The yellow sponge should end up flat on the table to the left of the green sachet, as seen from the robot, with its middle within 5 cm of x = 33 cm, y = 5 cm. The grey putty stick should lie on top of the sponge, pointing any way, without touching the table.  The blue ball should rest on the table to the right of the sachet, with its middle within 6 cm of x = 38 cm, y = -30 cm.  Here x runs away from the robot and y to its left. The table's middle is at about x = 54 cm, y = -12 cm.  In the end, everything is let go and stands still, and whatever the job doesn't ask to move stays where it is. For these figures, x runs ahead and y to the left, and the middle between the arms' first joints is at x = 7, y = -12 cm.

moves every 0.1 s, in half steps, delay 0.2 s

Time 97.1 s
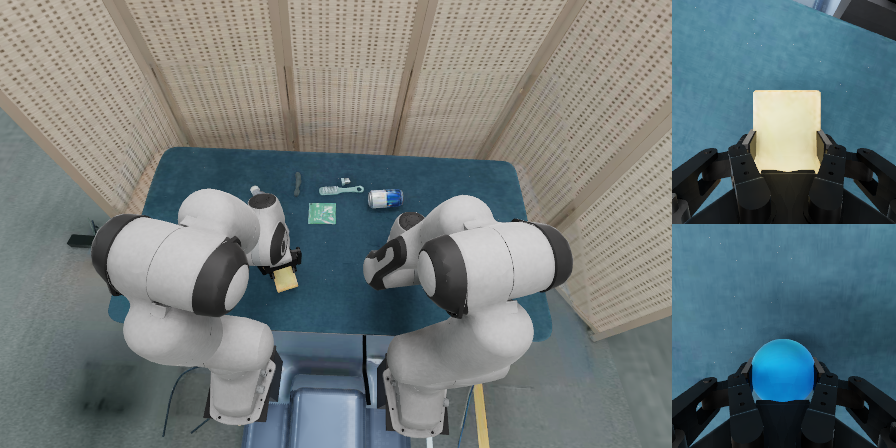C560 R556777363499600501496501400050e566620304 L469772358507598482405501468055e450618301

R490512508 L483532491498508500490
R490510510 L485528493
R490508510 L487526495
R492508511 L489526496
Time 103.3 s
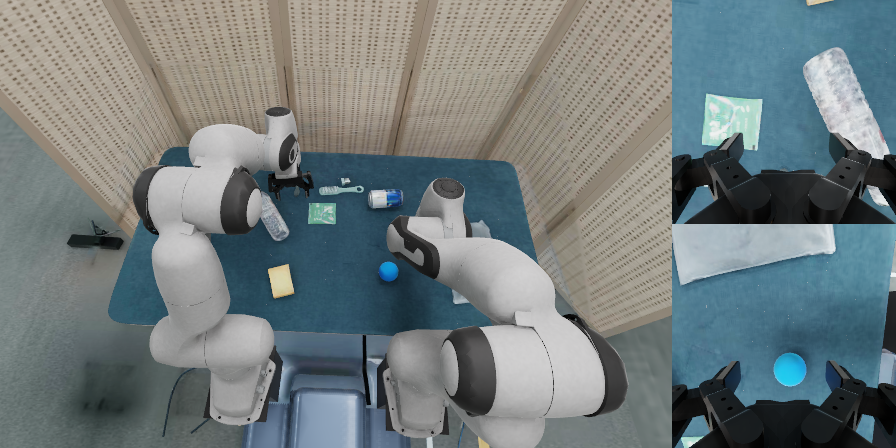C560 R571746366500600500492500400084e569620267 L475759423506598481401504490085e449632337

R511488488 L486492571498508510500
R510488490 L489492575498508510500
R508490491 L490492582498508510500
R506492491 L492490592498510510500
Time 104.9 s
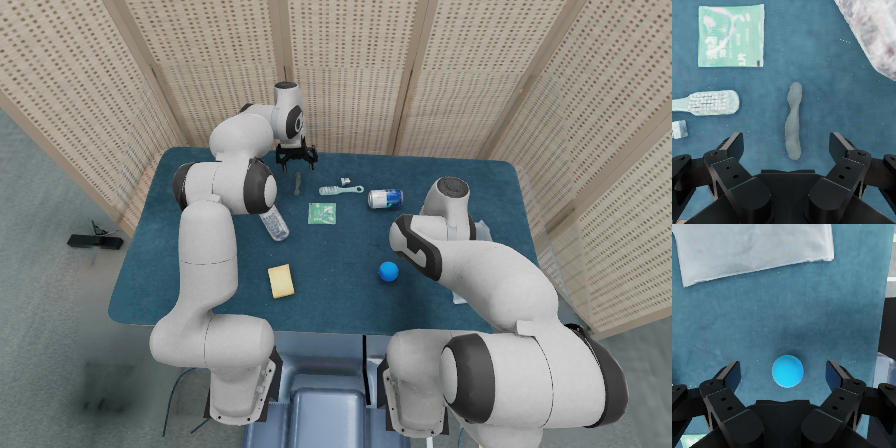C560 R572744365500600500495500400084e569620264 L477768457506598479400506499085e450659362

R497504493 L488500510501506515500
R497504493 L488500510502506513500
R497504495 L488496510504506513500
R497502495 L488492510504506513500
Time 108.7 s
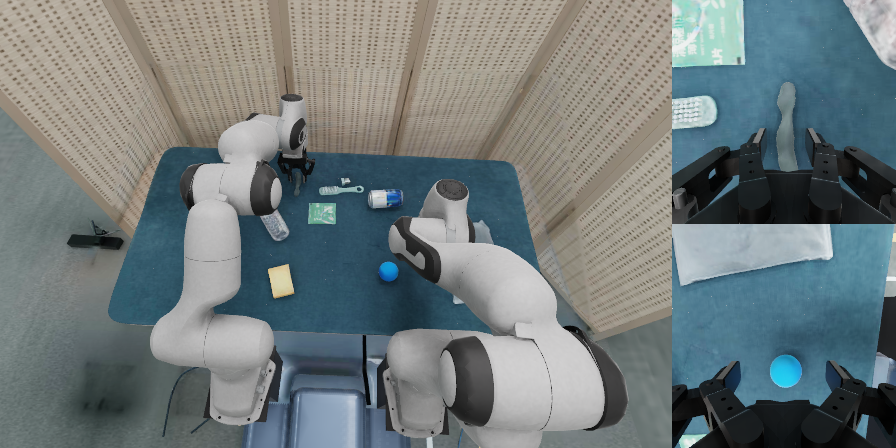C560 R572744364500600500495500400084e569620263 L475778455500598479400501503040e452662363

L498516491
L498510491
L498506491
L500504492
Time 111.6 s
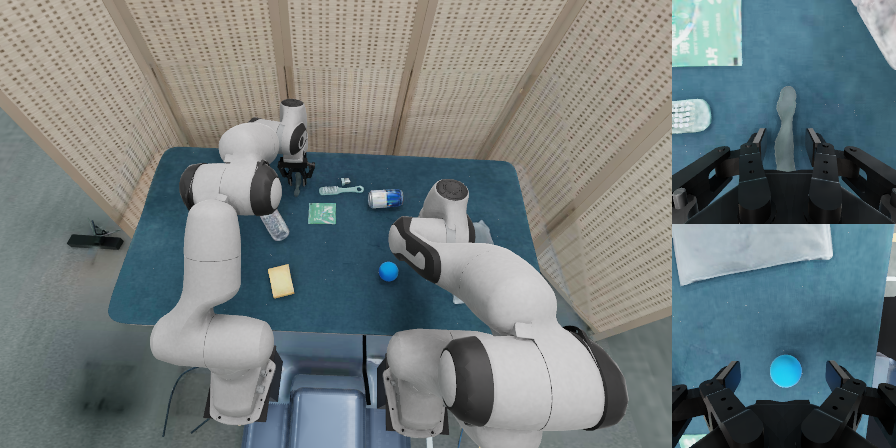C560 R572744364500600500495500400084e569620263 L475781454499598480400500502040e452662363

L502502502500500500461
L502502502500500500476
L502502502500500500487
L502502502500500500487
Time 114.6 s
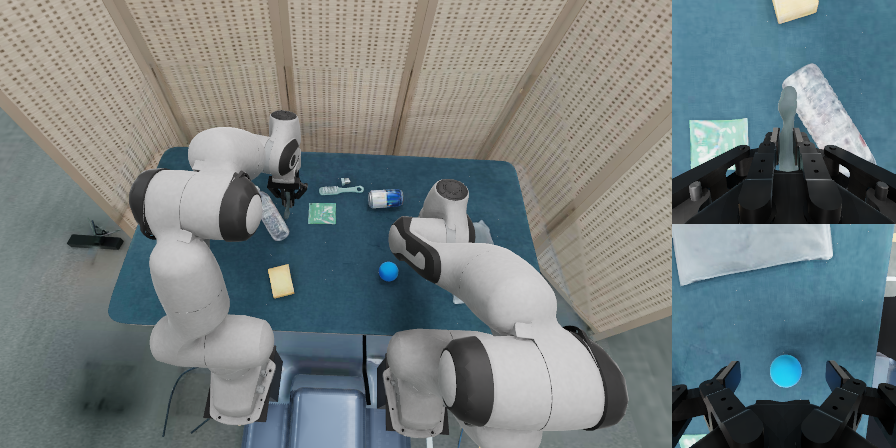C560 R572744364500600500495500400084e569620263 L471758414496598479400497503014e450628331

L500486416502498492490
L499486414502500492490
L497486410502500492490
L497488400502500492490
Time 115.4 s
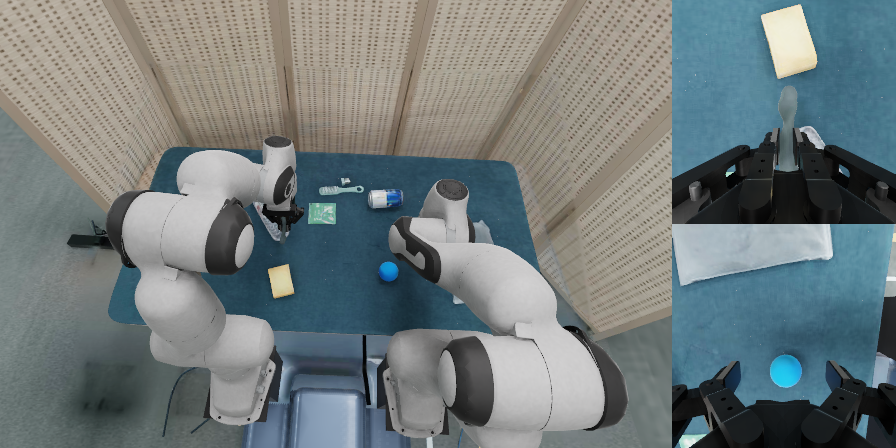C560 R572744364500600500495500400084e569620263 L469757391497598479400497501014e449621314

L499488422504502493490
L498488418503502494490
L501488414503504494490
L501490402504504493490
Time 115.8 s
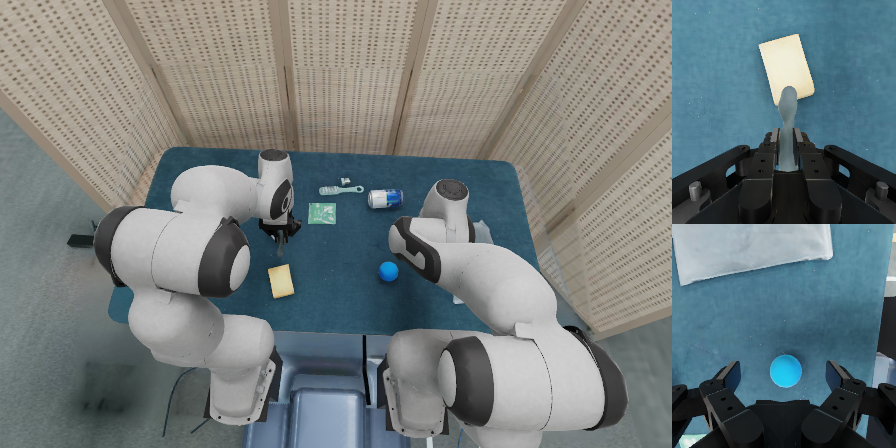C560 R572744364500600500495500400084e569620263 L468757379497598479400497501014e449619305

L503490423504504493490
L503506425505504495490
L502522427505504495490
L503536423503502494490
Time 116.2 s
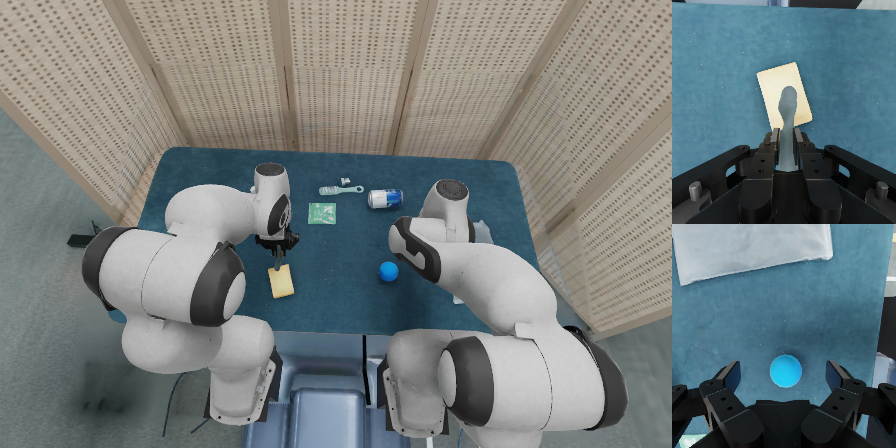C560 R572744364500600500495500400084e569620263 L467758368497598478400497501013e449618295

L504530440501502494490
L504534460501502494490
L506536481503504494490
L510540490503504494490
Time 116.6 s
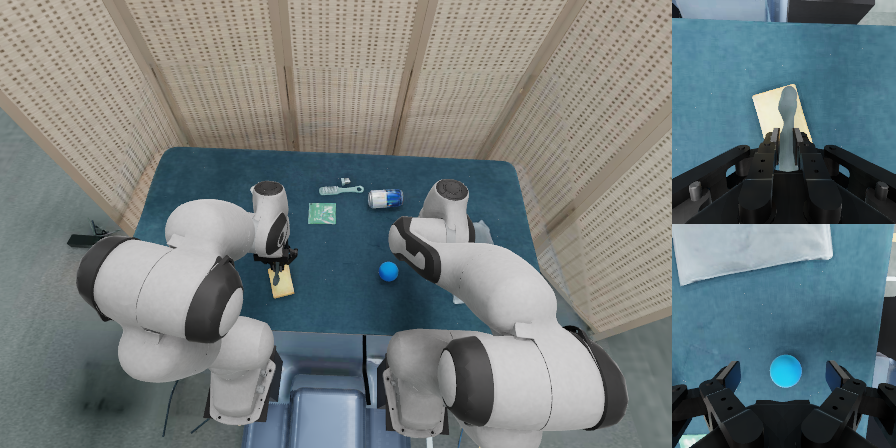C560 R572744364500600500495500400084e569620263 L466763359497598479400497501013e449618291

L512542490499504494490
L514542491497502493490
L514538493497502493490
L513532494497502493490
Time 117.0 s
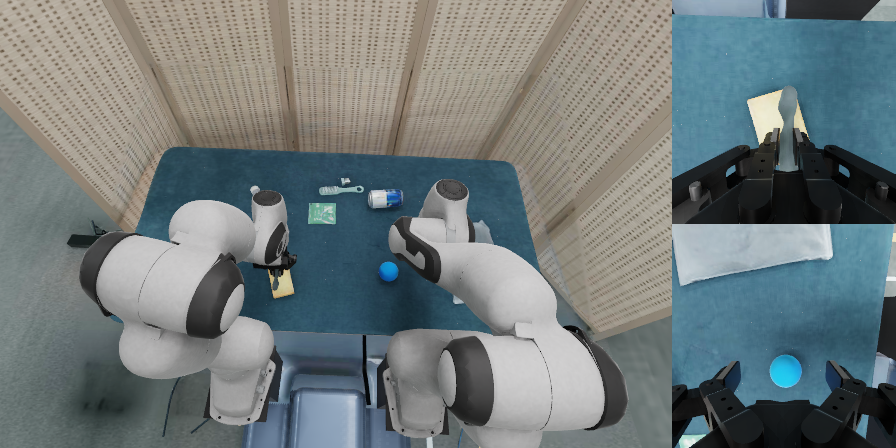C560 R572744364500600500495500400084e569620263 L465768357497598481400497502013e449618293

L513530496497502495490
L513528496497502495490
L513526498497502495490
L511526498
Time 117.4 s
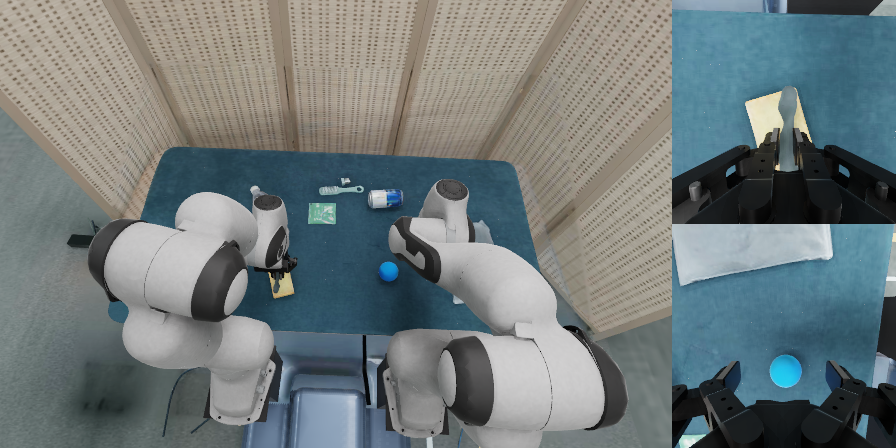C560 R572744364500600500495500400084e569620263 L465772356498598481400498501013e450618299

L510520500
L510514500
L510510502
L509508504
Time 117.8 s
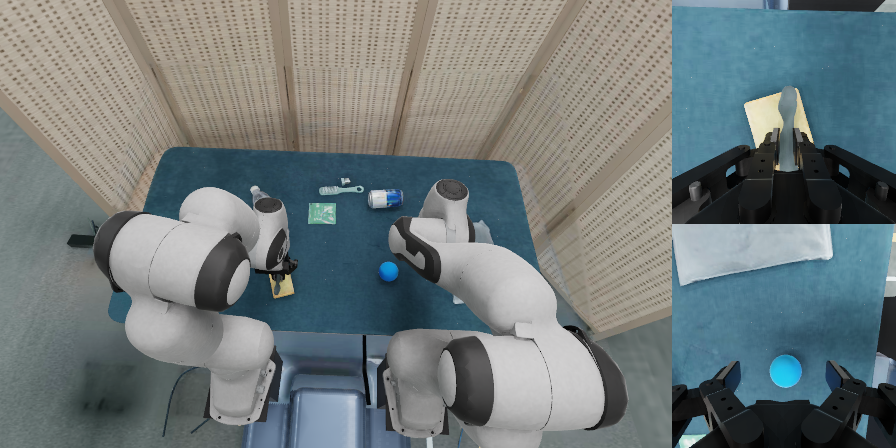C560 R572744364500600500495500400084e569620263 L466774356498598481400498501013e450619302

L509506504
L509506504
L509506504
L509506504
L509506504
L509506504
L507504504
L503504505
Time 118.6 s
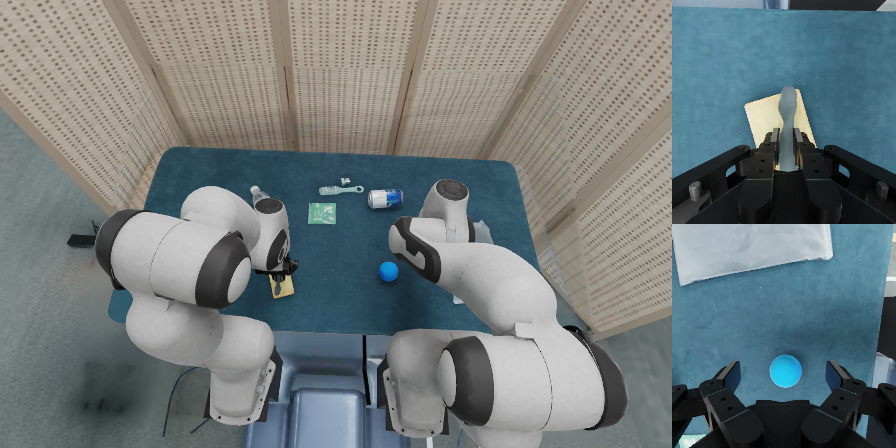C560 R572744364500600500495500400084e569620263 L466775356498598480400499502013e450619303

L499502504
L497500504
L497498504
L497498504
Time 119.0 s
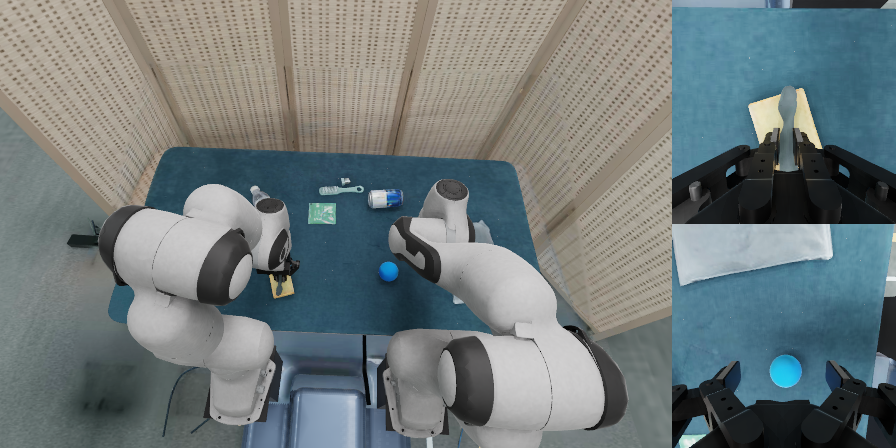C560 R572744364500600500495500400084e569620263 L467775356499598480400500503013e451619305

L497498504
L498498502
L498498502
L498498502
L496498501
L496498501
L496498501
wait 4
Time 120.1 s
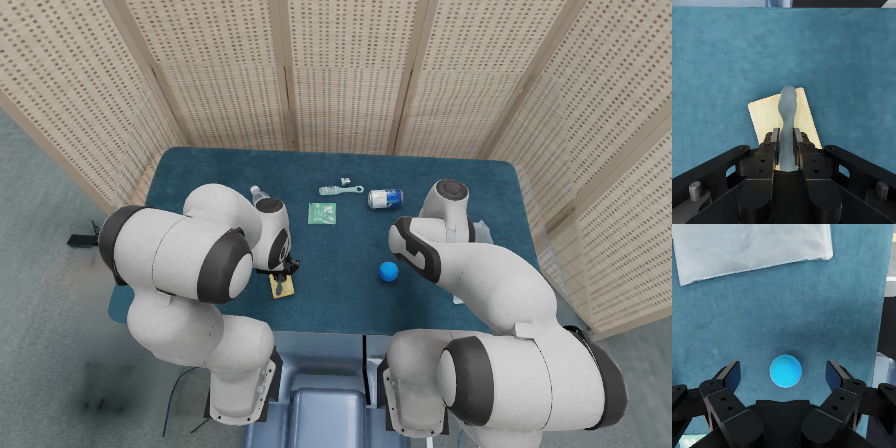C560 R572744364500600500495500400084e569620263 L467775356499598480400500503013e451619305

hold
hold
hold
L500496500500500500540
L500494500500500500540
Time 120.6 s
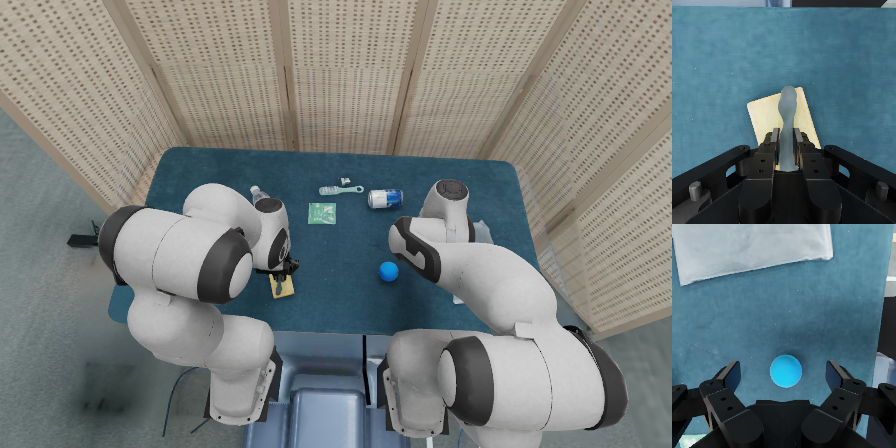C560 R572744364500600500495500400084e569620263 L467775356499598480400500502013e451619305

L500476500500500500540
L500456500500500500540
L498418500500500500540
L494382501502502500537
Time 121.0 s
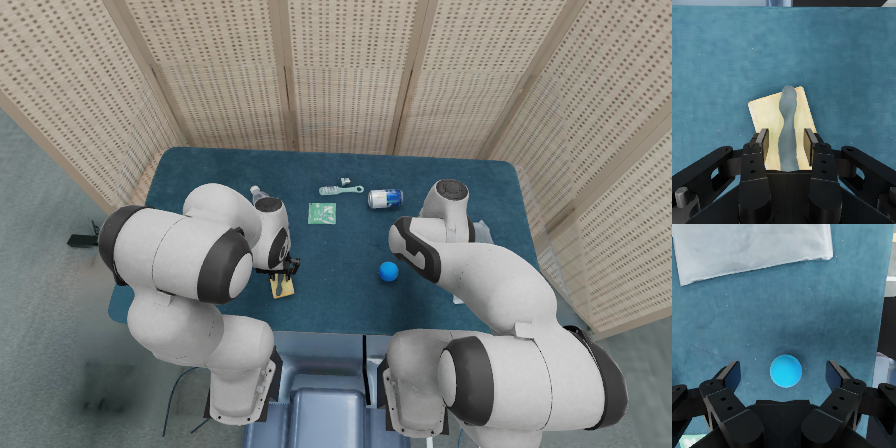C560 R572744364500600500495500400084e569620263 L467775356500598479400500502042e450619303

L479360514504502501525
L465352524506500501513
L443364540508500502500
L425382550506500501500
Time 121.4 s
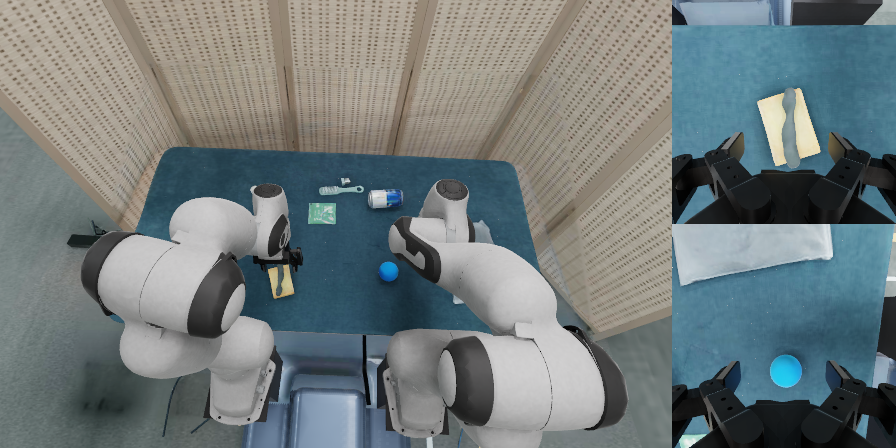C560 R572744364500600500495500400084e569620263 L467762358500597477400501503084e449618291

L423408550
L428428545
L450456527
L467476510499500506500
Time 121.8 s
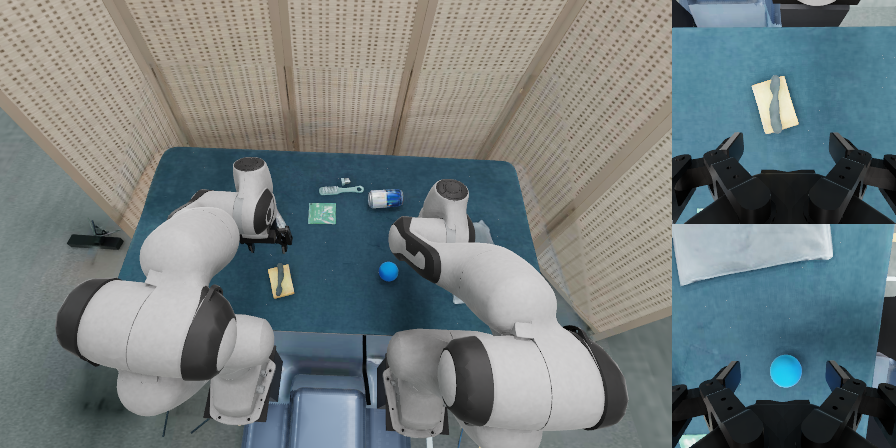C560 R572744364500600500495500400084e569620263 L460744366502598481400503502085e448619278

L480492498498502508500
L483498493496502507500
L483498493496502507500
L483498493496502507500
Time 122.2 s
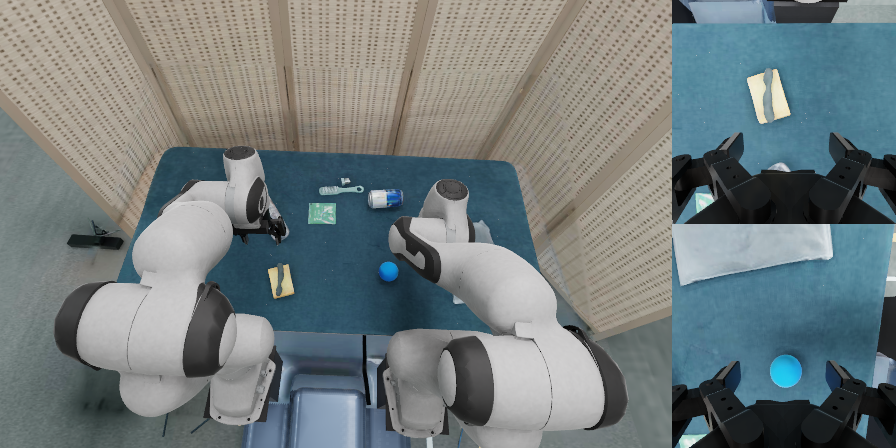C560 R572744364500600500495500400084e569620263 L457741370503598481400503502085e448619278

L483498495499502506500
L483498495499502506500
L485498495499502506500
L485498495499502506500
L485498495499502506500
L485498495499502506500
L485498495499502506500
L487498495
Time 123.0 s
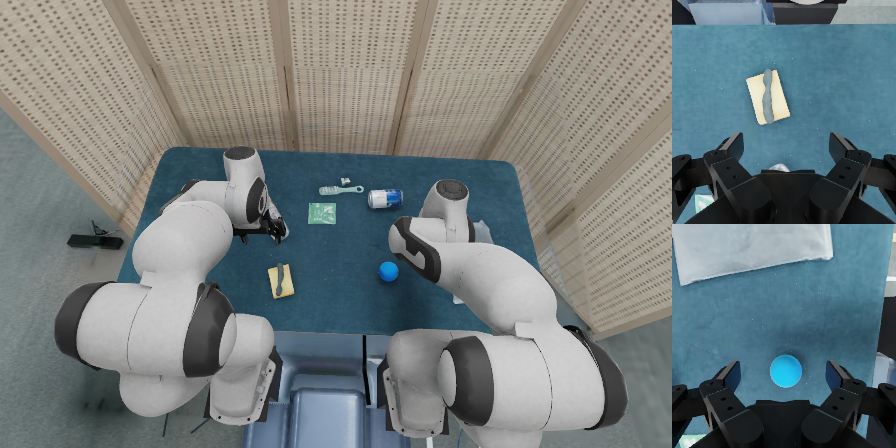C560 R572744364500600500495500400084e569620263 L456741369502598481400503502085e448619278

L491498494
L499498496
L503498496
L505498497
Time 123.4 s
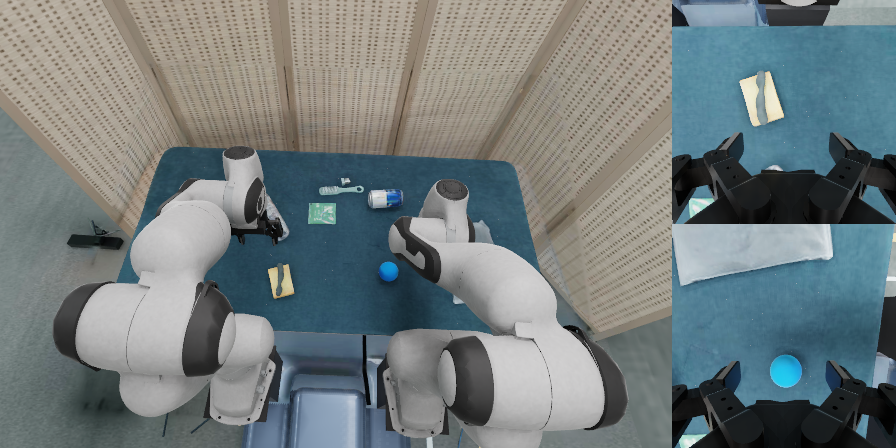C560 R572744364500600500495500400084e569620263 L454741369500598480400501503085e447619278

L505498497
L505498497
L504498499
L502498498
hold
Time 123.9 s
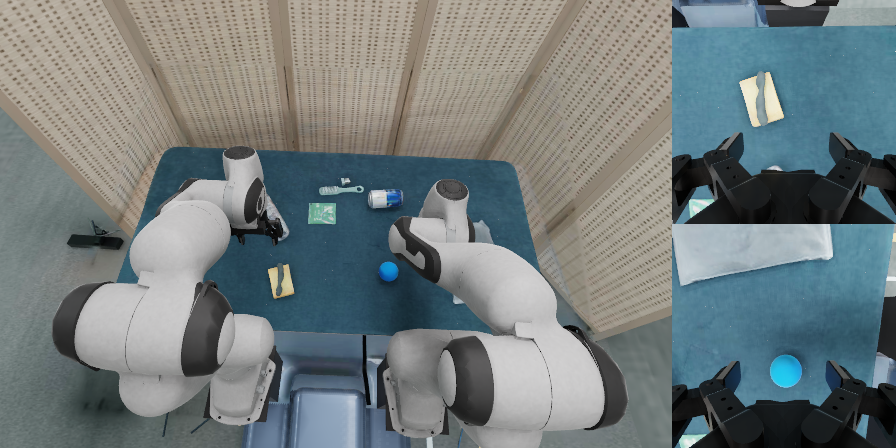C560 R572744364500600500495500400084e569620263 L454741369500598480400501504085e447619278

hold
hold
hold
hold
hold
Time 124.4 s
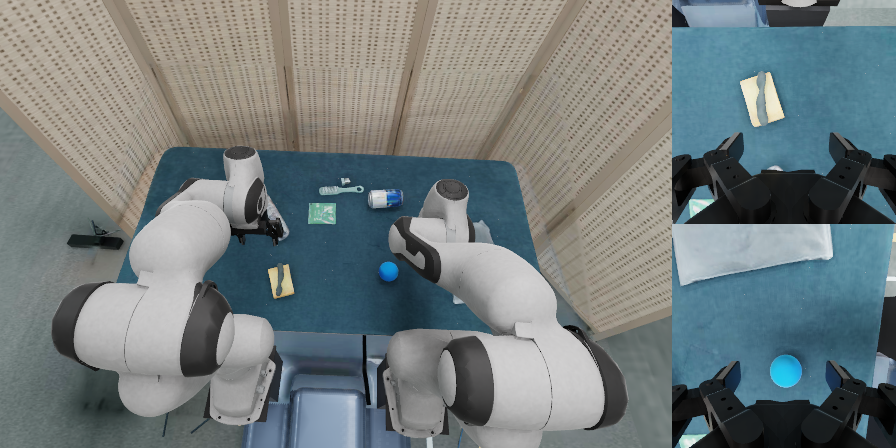C560 R572744364500600500495500400084e569620263 L454741369500598480400501503085e447619278

hold
hold
hold
hold
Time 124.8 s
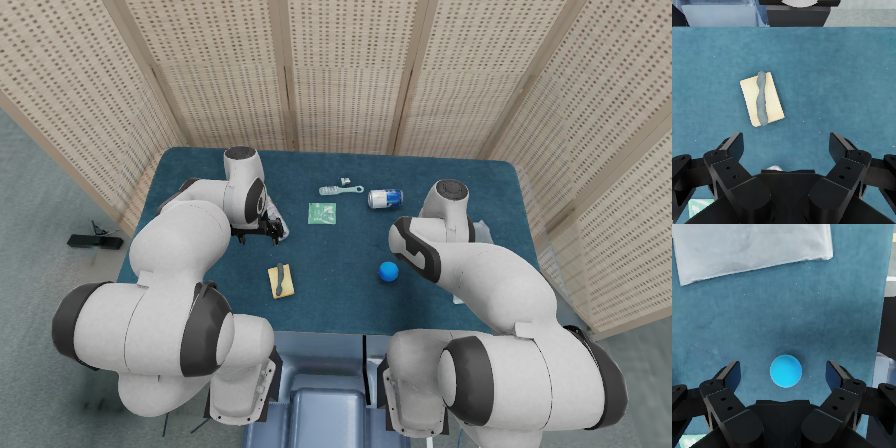C560 R572744364500600500495500400084e569620263 L455740369500598480400500503085e447619278

hold
hold
hold
hold
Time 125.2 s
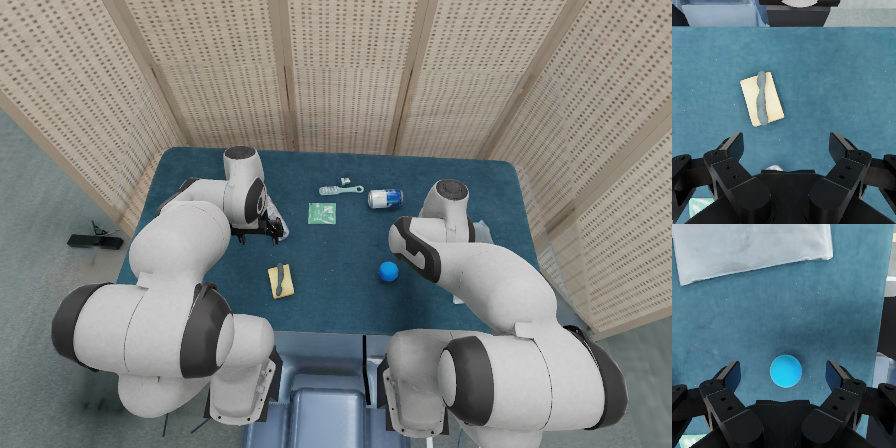C560 R572744364500600500495500400084e569620263 L455740369500598480400500503085e447619277

done
